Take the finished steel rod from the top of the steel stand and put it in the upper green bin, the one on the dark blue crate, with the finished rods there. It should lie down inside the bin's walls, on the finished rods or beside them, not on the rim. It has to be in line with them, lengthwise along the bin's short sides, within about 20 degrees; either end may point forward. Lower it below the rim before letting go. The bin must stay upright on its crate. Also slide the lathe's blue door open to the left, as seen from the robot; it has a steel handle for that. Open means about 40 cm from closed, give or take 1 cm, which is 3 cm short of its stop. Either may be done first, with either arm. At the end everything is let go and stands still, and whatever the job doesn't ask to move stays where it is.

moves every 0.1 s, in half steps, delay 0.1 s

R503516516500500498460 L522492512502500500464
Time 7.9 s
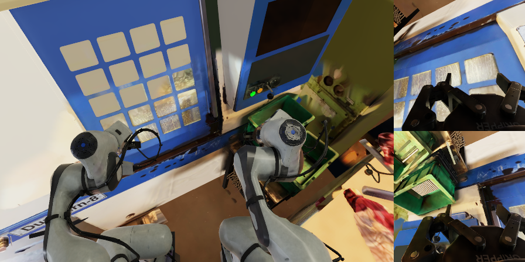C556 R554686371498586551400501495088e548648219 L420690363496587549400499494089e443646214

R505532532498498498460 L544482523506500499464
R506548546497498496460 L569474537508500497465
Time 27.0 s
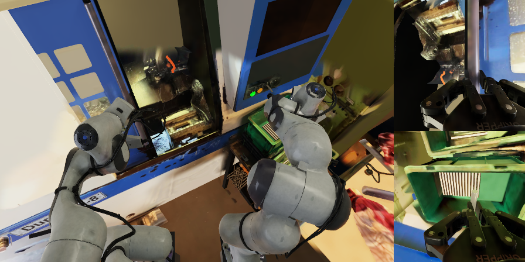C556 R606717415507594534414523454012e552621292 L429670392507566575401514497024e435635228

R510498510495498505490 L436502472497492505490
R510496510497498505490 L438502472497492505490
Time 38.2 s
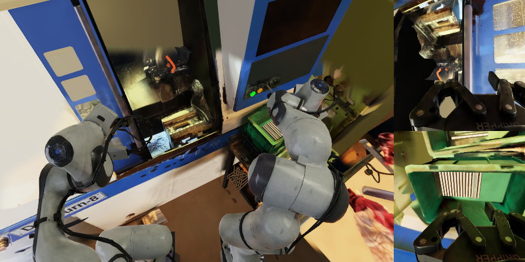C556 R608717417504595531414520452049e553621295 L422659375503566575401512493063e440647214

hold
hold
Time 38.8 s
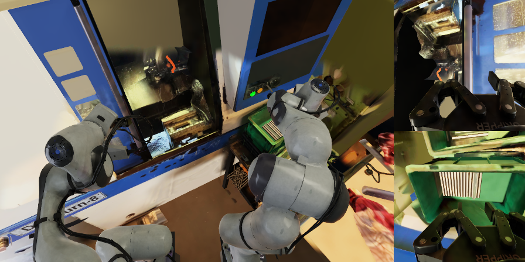C556 R608717417505595532414520452049e553621295 L422659375503566575401512493063e440647214

hold
hold
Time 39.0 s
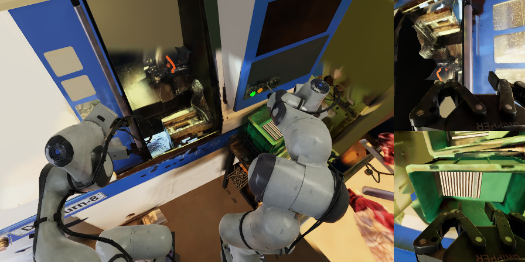C556 R608717417505595532414520452049e553621295 L422659375503566575401512493063e440647214

hold
hold
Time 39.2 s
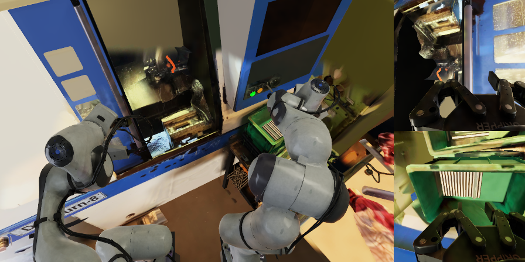C556 R608717417505595532414520452049e553621295 L422659375503566575401512493063e440647214

done
